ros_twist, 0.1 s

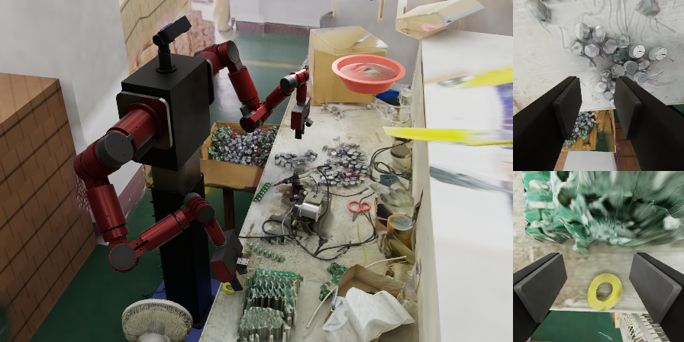R 417 -379 47, 36 7 -93, 16 -99 -1, 61. L 373 443 127, 0 3 -100, 2 -100 -3, 32. Camera 877 -1470 1276, -29 77 -56, 94 35 0

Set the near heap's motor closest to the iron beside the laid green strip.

right_twist: {linear: {x: -0.009, y: -0.002, z: 0.019}, angular: {x: 0.00, y: 0.00, z: 0.00}}
right_gripper: {position: 0.060}
left_twist: {linear: {x: 0.000, y: 0.000, z: 0.000}, angular: {x: 0.00, y: 0.00, z: 0.00}}
left_gripper: {position: 0.031}
